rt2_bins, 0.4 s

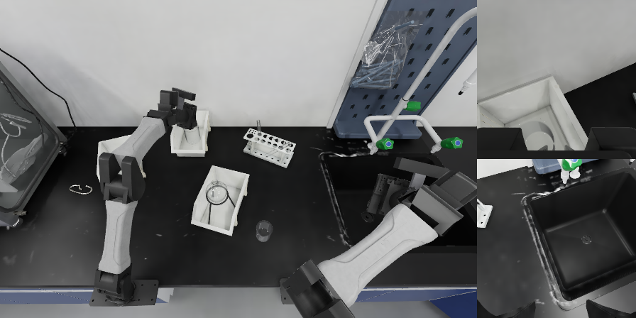R 160 -457 247, 66 -25 -71, -35 -94 0, 62. L 621 131 140, 74 -37 -56, -45 -89 0, 21. Camera -112 -64 812, 62 0 -78, -1 -100 0

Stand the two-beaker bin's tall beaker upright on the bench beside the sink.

0 128 128 128 128 128 128 41 128 127 128 129 128 127 181
